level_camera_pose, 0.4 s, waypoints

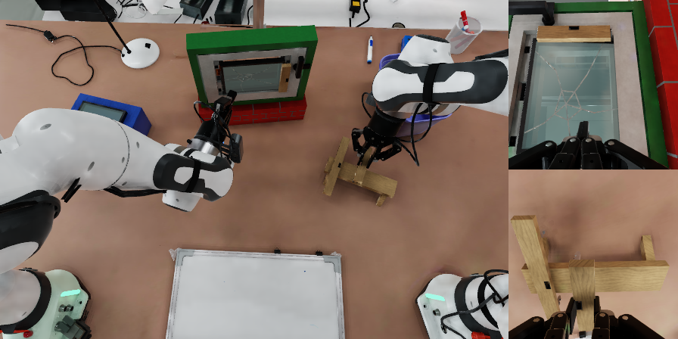R 316 815 357, -16 89 -42, 92 -1 -38, 24. L -58 743 531, 37 -2 93, 0 100 2, 0. Camera 927, 1 93 38, 100 -1 0
R579704339484589458592499462024 L486686383537498593500600502000

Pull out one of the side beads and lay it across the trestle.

R579711337484590459592499462000
